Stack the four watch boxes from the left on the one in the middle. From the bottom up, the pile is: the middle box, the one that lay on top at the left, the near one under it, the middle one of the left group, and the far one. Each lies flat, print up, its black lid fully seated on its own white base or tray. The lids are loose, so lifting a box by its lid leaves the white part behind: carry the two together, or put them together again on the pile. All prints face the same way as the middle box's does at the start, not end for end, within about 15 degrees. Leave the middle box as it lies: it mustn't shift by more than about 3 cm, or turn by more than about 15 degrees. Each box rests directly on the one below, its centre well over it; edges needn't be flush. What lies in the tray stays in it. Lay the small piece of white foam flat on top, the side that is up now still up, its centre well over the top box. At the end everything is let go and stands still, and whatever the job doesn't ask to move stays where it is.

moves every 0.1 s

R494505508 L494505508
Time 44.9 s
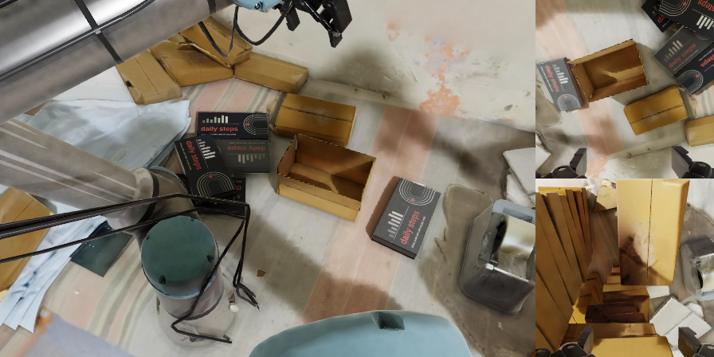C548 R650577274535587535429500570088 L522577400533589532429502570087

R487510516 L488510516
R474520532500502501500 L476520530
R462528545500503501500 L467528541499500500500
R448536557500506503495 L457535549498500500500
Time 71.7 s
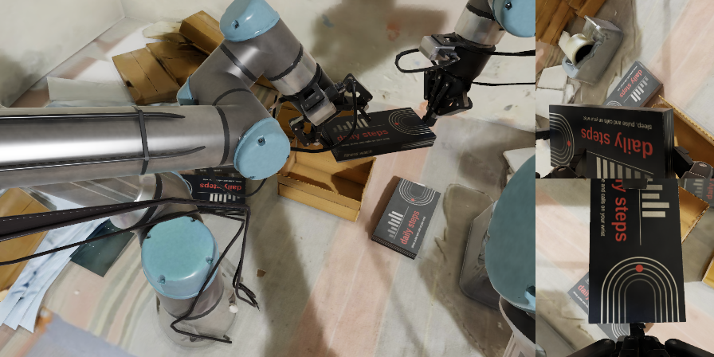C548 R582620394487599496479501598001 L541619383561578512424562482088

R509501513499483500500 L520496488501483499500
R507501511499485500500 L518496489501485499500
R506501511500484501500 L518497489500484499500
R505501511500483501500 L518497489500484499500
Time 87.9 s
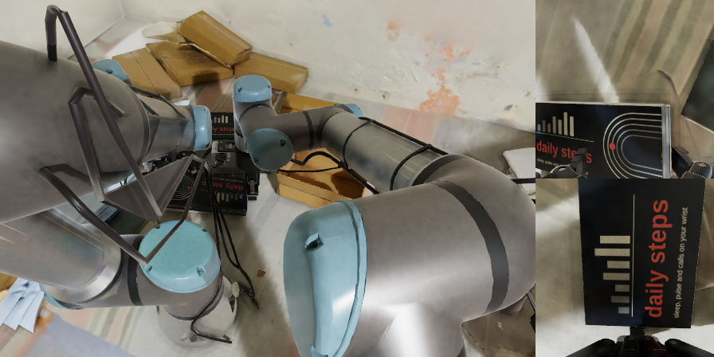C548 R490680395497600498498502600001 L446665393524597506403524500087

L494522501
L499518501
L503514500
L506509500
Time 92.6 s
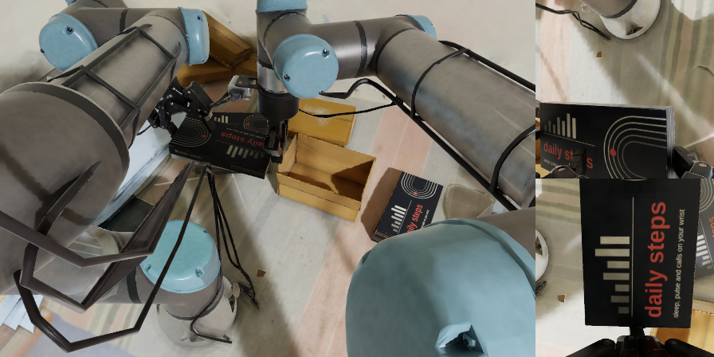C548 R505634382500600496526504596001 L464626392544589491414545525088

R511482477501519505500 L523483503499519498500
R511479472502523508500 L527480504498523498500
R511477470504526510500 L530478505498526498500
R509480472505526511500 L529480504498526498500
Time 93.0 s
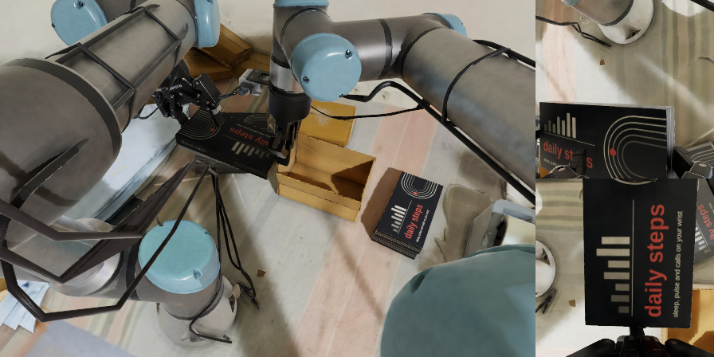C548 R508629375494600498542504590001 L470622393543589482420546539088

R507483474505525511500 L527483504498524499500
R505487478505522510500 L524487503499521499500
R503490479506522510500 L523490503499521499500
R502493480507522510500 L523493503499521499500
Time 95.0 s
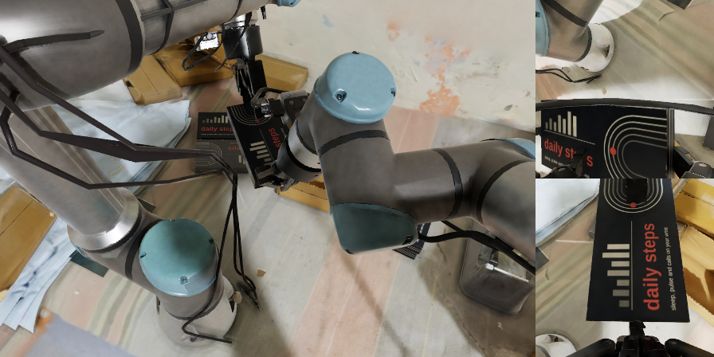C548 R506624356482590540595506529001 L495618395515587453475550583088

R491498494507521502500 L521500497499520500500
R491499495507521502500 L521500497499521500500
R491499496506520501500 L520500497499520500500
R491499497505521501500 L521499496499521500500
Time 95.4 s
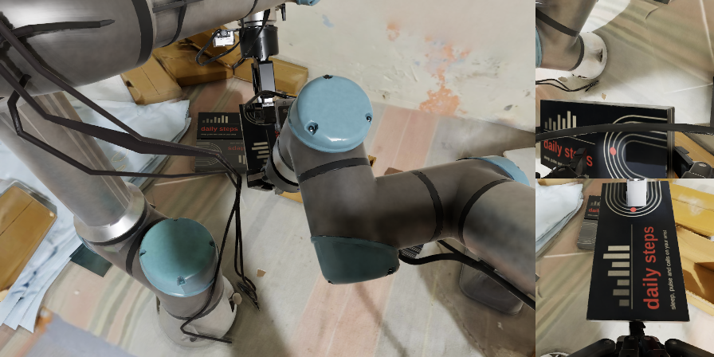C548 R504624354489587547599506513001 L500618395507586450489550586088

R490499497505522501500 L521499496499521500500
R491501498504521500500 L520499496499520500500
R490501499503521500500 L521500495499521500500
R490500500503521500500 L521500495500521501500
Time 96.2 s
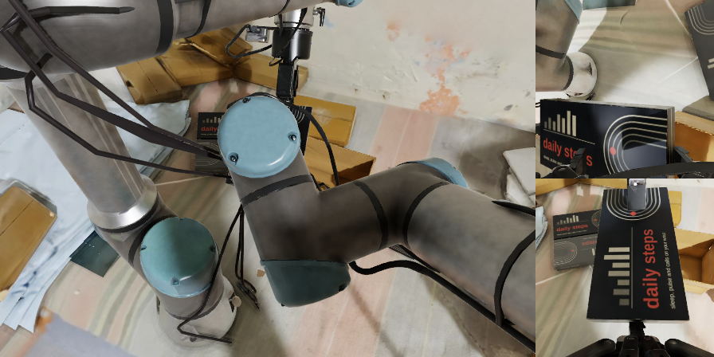C548 R499624353505585552598506481001 L509618393491586450517550585088

R494500504500514500500 L513499495500514500500
R494500504500514499500 L513499495500514500500
R495500504500512499500 L511499495499512501500
R496500504500511499500 L510500495499511501500
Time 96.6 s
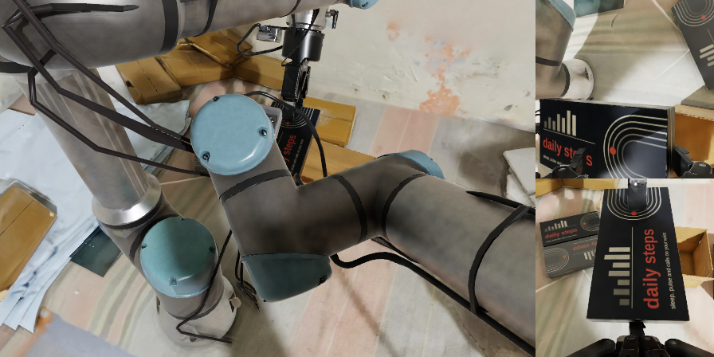C548 R498624354510585552596506472001 L512618392487587452526550583088

R496500505500511500500 L509500495499510501500
R497500505500510500500 L508500495499510501500
R497499505500510500500 L507500495500509500500
R497499505501509500500 L507500495500509500500
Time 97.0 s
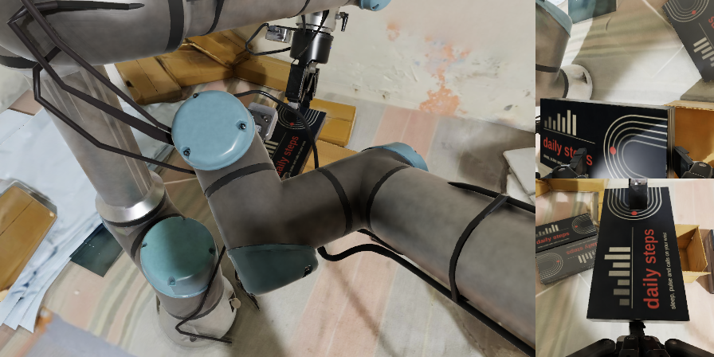C548 R497624354515585550593506463001 L514618391482586453533550580088

R498499505501508499500 L506500496500508500500
R498499505501507499500 L505499496499507501500
R498499504500507499500 L505499497499507501500
R499500504500506500500 L504499497499506501500
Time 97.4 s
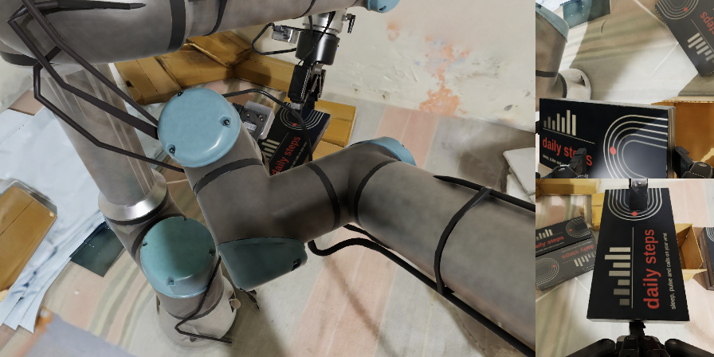C548 R496624355518585550591506458001 L516618391480587454537550578088

R499500504500506500500 L504500497499505501500
R499500504500505500500 L503500497500505501500
R499500504500505500500 L503500497500504501500
R499500504500505499500 L503500497500504500500
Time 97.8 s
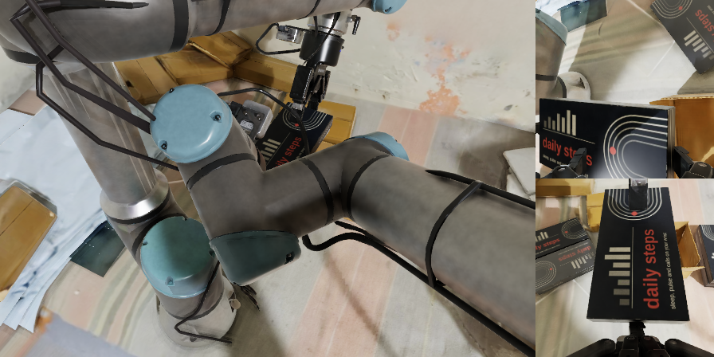C548 R496624355520585549588506454001 L517618390477586455541550576088

R500500504500505499500 L503499497500504500500
R500500504501504499500 L503499497499504500500
R500500504501504499500 L503499497499505501500
R500500504501504500500 L503500497499505501500
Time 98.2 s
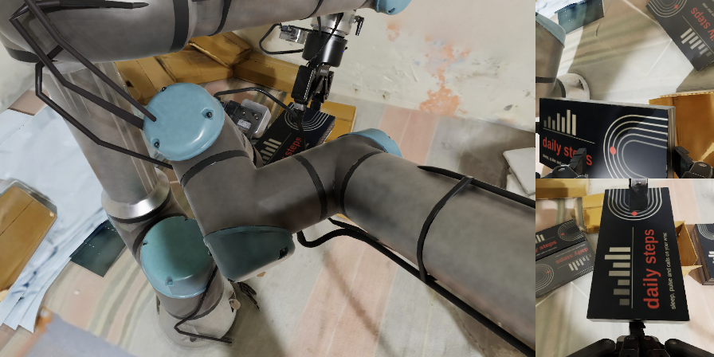C548 R495624356522585548587506451001 L518618390476587456544550575088

R500500504500505500500 L502500497499505501500
R500500504500505500500 L502500497500504501500
R500500504500504500500 L502500497500504501500
R500500504500503499500 L501500497
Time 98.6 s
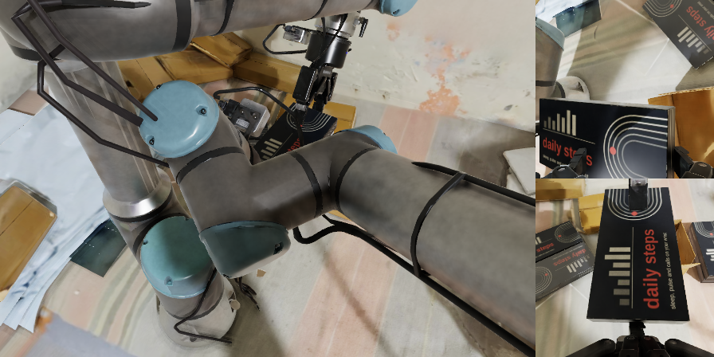C548 R495624356523585547585506448001 L518618389474586457546550573088

R501500503 L500499498
R501500503 L500499498
R501500503 L499499498
R501500503 L499499498
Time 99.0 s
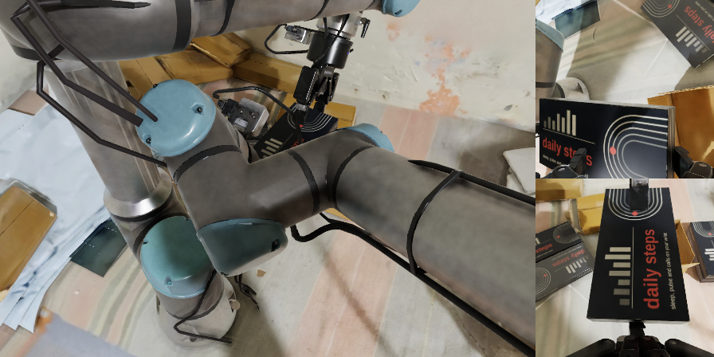C548 R495624356524585547585506447001 L519618389474587457547550573088

R501500503 L499500498
R501500503 L499500498
R501500502 L499500498
R502499502 L499500499
R502499502 L499500499
R502499502 L499500499
R502500502 L499500499
R509500503 L506500499
R517501503 L514501499
R533502504 L529502499
R546504504 L543504499
R559506504 L556506499
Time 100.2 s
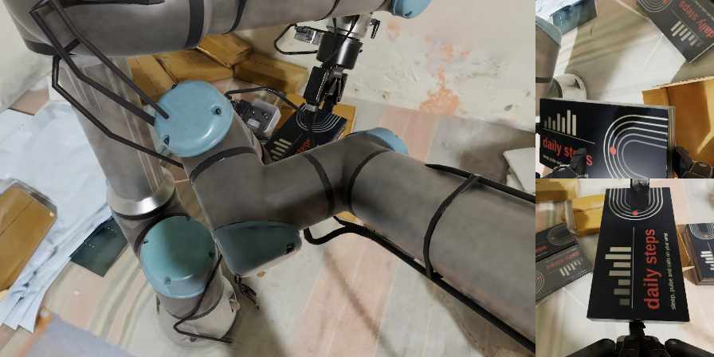C548 R501625357524585547585505447001 L525619389473587458547550573088

R569508504 L566508499
R576510504 L572510499
R579511504 L576512500
R581513504 L578515500
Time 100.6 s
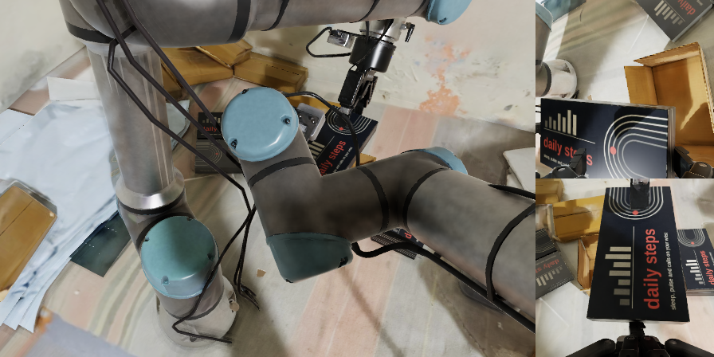C548 R518627357524585547585505447001 L542621390473587458547550573088

R581515504 L578517499
R581518504 L578520499
R581520504 L577522499
R579524504 L576526499
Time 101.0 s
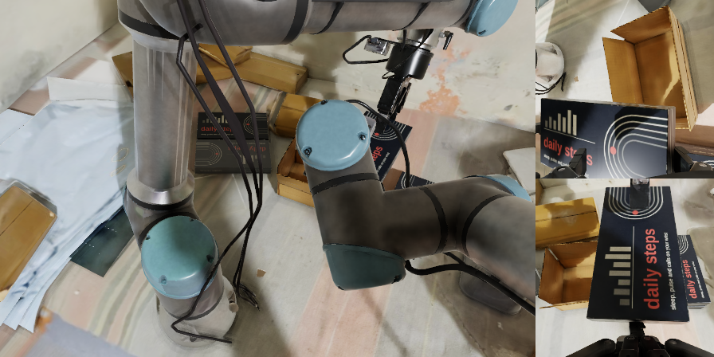C548 R536632357524585547585505447001 L560625390474587458547550573088

R578527504 L575529499
R575532503 L572535499
R573537503 L570539498
R567545503 L563548498
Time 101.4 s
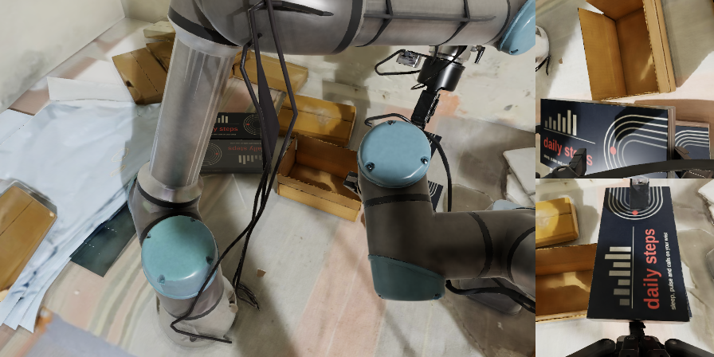C548 R554639358524585547585506447001 L578633391474587458547550573088

R561553503 L558554498
R549562503 L546563498
R539568502 L536569497
R527564502 L524566497
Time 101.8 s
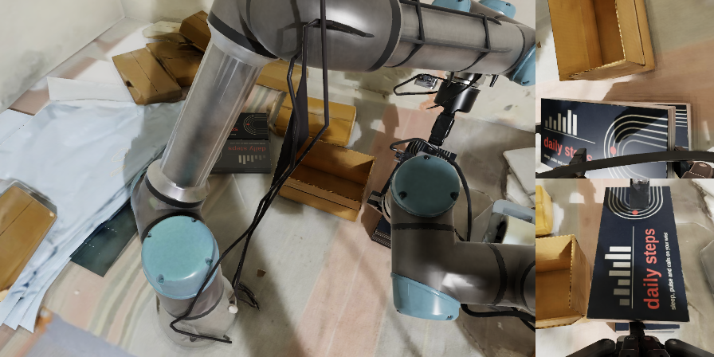C548 R565651358524585547585506447001 L589645391474587458547550573088

R518559502 L514561496
R511547501 L507549496
R506537501 L503539496
R504526501 L501529496
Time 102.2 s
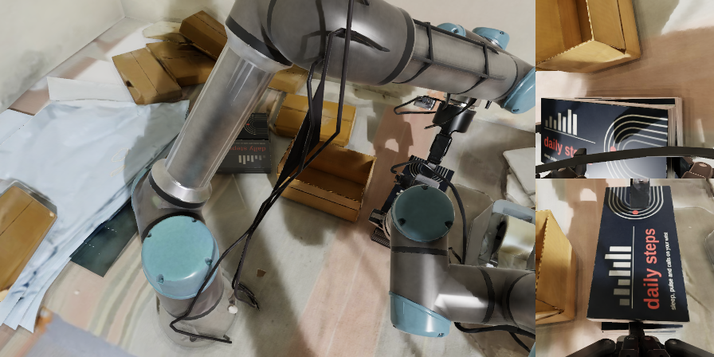C548 R569666358524585547585506447001 L593660391474587458547550573088

R503519502 L500521496
R503512502 L499514497
R503507502 L499509497
R502504502 L499506497
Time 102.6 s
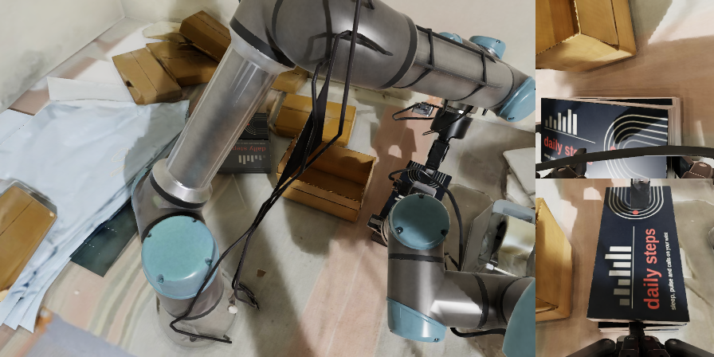C548 R569669358524585547585506447001 L593663391474587458547550573088

R502502502 L499504497
R502501502 L499503497
R502500502 L499503497
R502500502 L498503497
R502500502 L498502497
R502500501 L500502499
R501500500 L501502501
R500499499 L503501503
R499498497 L504500505
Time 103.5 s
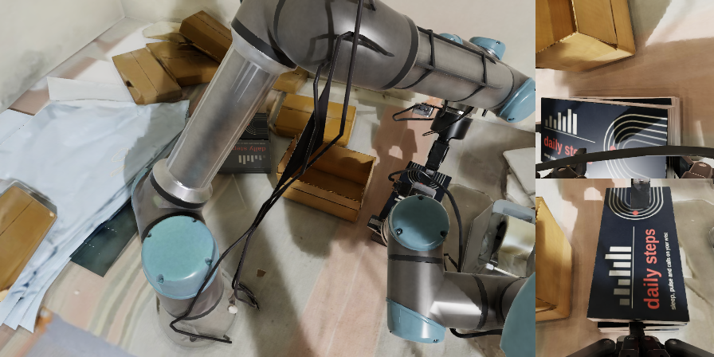C548 R569670358524585547585506447001 L593664391473586457547550573088

R498492496 L505494507
R497486495 L506487508
R497475495 L505475507
R497465495 L504465505
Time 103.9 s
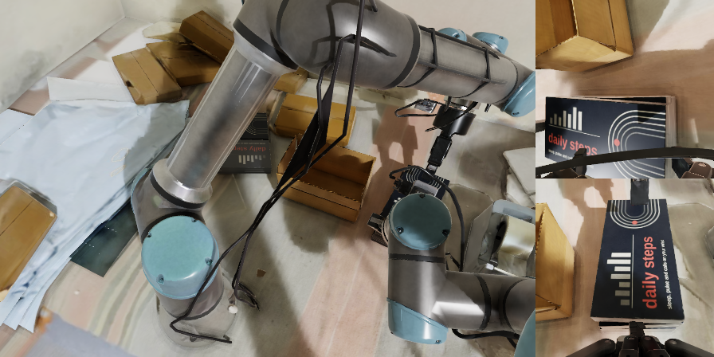C548 R569666357524585547584506447001 L595661392473586457547551572087

R497451496499499501500 L499450505500498500500
R496439498499498501500 L496438504500497499500
R491426499496492502500 L480424509501491498500
R487416500493486502500 L466415513502485497500
